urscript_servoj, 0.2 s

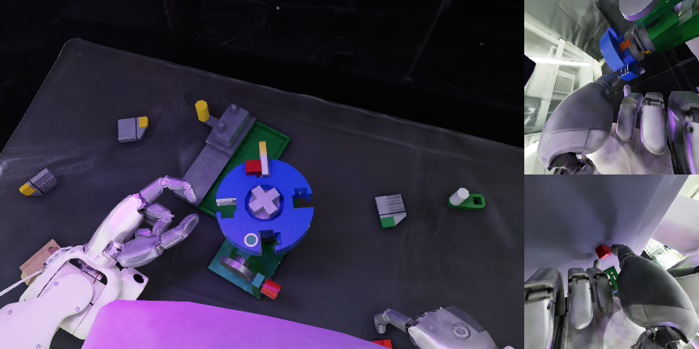R joints 83 -78 -38 110 -106 -19 10, 264 -188 21, -16 48 -86, -95 -32 -1, 36, tips -47 -71 200, -43 -114 200, -21 -75 99, -2 -79 92, 15 -87 82. L joints -12 -46 70 108 -72 -17 27, 366 149 189, 34 -94 5, 94 34 -4, 19, tips -43 83 195, -42 109 196, -20 75 102, 0 77 96, 19 83 84. Camera 187 3 796, 38 9 -92, 24 -97 0
servoj([1.4500, -1.3659, -0.6675, 1.9140, -1.8452, -0.3357, 0.1781]) # right
rq_move(158) # right
set_thumb([-0.047, -0.071, 0.200]) # right
set_index([-0.043, -0.114, 0.200]) # right
set_middle([-0.021, -0.075, 0.099]) # right
set_ring([-0.002, -0.079, 0.092]) # right
set_little([0.015, -0.087, 0.082]) # right
servoj([-0.2079, -0.8027, 1.2229, 1.8873, -1.2504, -0.2943, 0.4722]) # left
rq_move(205) # left
set_thumb([-0.043, 0.083, 0.195]) # left
set_index([-0.042, 0.109, 0.196]) # left
set_middle([-0.020, 0.075, 0.102]) # left
set_ring([0.000, 0.077, 0.096]) # left
set_little([0.019, 0.083, 0.084]) # left

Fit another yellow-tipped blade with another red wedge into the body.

servoj([1.4425, -1.3573, -0.6709, 1.9086, -1.8464, -0.3468, 0.1724]) # right
rq_move(153) # right
set_index([-0.042, -0.113, 0.200]) # right
rq_move(200) # left
set_thumb([-0.043, 0.084, 0.195]) # left
set_index([-0.042, 0.108, 0.195]) # left
set_ring([0.000, 0.077, 0.095]) # left
